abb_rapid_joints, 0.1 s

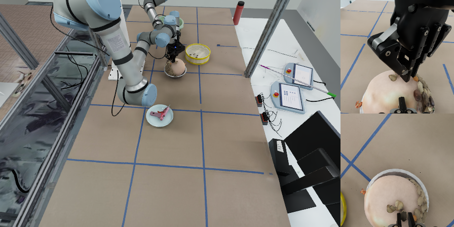R joints 27 -51 109 -100 106 121, 379 -60 160, 7 11 -99, -74 -66 -12, 16. L joints -28 -122 -90 -149 -114 -3, 388 -4 147, 5 -71 -71, -100 -7 0, 0. Camera 422 -1139 995, -3 58 -82, 100 6 0
T_ROB_R: MoveAbsJ [27.1,-51.1,108.7,-99.7,106.5,120.9], vmax, fine, tool0;
T_ROB_R: g_MoveTo 15.9;
T_ROB_L: MoveAbsJ [-28.5,-122.4,-90.2,-148.8,-114.3,-3.1], vmax, fine, tool0;
T_ROB_L: g_MoveTo 0.0;

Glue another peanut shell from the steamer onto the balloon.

T_ROB_R: MoveAbsJ [27.2,-50.9,109.2,-100.2,106.5,120.9], vmax, fine, tool0;
T_ROB_R: g_MoveTo 16.6;
